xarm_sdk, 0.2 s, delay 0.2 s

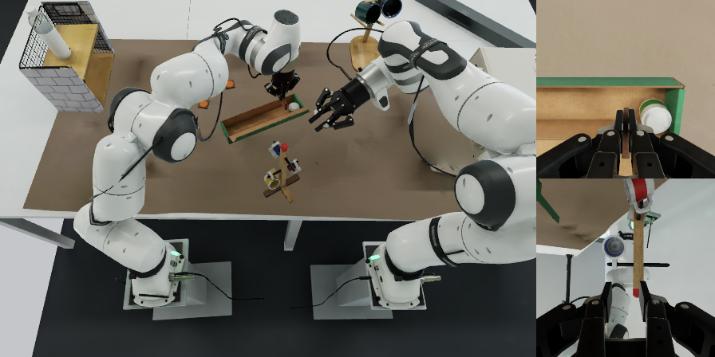R 326 -112 274, -47 78 -42, -86 -51 0, 31. L 561 -21 97, 0 0 -100, 43 -90 0, 8. Camera -203 21 1079, 40 0 -92, 1 -100 0
right.set_servo_cartesian([325.8, -112.0, 274.4, 179.5, 65.3, -59.6])
right.set_gripper_position(300)
left.set_servo_cartesian([561.0, -20.9, 96.8, -180.0, 0.2, 25.5])
left.set_gripper_position(77)

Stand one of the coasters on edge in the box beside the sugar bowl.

right.set_servo_cartesian([309.0, -55.5, 260.4, 179.1, 65.0, -59.8])
right.set_gripper_position(301)
left.set_servo_cartesian([559.9, -21.4, 75.2, -180.1, 0.3, 25.4])
left.set_gripper_position(0)
